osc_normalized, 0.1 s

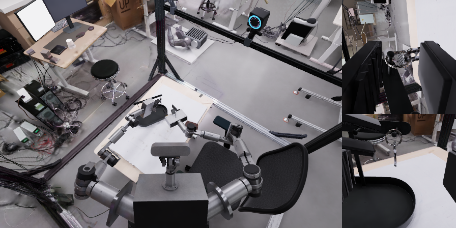R 625 -3 196, 87 45 -23, 46 -89 0, 70. L 692 84 186, 67 -65 -35, -21 28 -94, 28. Camera -152 10 1348, 53 -2 -84, -2 -100 1

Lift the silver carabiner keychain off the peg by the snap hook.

[0.000, 0.000, 0.000, -0.001, 0.000, 0.003, -0.95, 0.000, -0.014, -0.029, 0.101, -0.229, -0.087, -0.13]
